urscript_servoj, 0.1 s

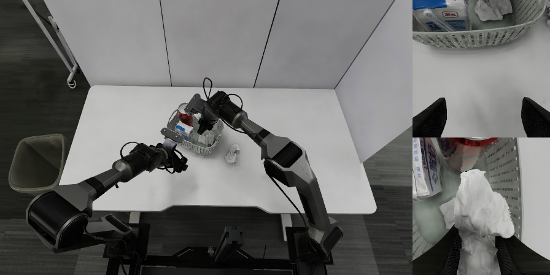R joints 44 134 -122 -9 65 -16, 414 50 125, 30 15 -94, 84 -50 19, 29. L joints -30 75 -37 2 27 -1, 258 156 128, 40 -23 -89, -50 -87 0, 68. Camera -119 46 931, 50 0 -87, 3 -100 1
servoj([0.7604, 2.3357, -2.1366, -0.1495, 1.1388, -0.2707]) # right
rq_move(180) # right
servoj([-0.5268, 1.3042, -0.6479, 0.0321, 0.4661, -0.0245]) # left
rq_move(80) # left

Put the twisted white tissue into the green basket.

servoj([0.7585, 2.4041, -2.1206, -0.1490, 1.1004, -0.2632]) # right
rq_move(255) # right
